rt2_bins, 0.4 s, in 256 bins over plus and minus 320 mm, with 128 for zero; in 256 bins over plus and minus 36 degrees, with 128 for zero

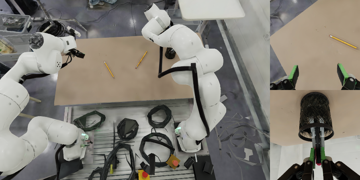R 593 -354 142, -17 -61 -78, 97 -26 0, 10. L 469 304 261, 48 -17 -86, -54 -83 -13, 80. Camera -164 -13 1057, 40 -3 -92, -7 -100 0

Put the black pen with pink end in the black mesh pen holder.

0 128 129 124 127 129 128 159 128 128 128 128 128 128 0
